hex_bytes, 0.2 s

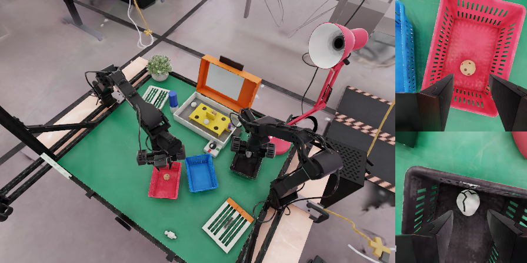R 228 881 467, 2 100 8, 98 0 -20, 37. L -130 821 378, 5 95 -31, -99 1 -14, 37. Camera 914, 0 83 55, 100 0 0

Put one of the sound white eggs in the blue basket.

8127EC62880680D7FE86880080080080080080085A
